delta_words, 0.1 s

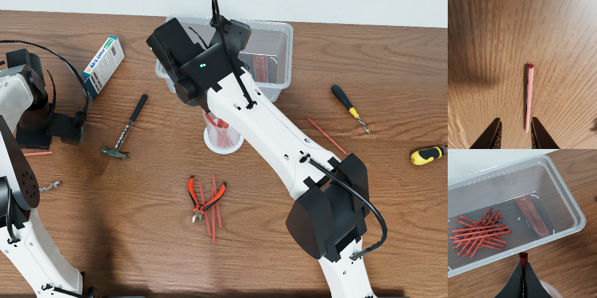R 14 632 454, 32 66 68, 90 0 -43, 2. L -424 808 378, -35 94 -3, 10 1 -100, 21. Camera 858, 0 91 40, 100 0 0

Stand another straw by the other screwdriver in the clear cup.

R left 2 down 40 near 23 tipaway 1 cw 1 tipleft 1 close 2 L right 3 down 29 near 10 tipnear 2 open 1
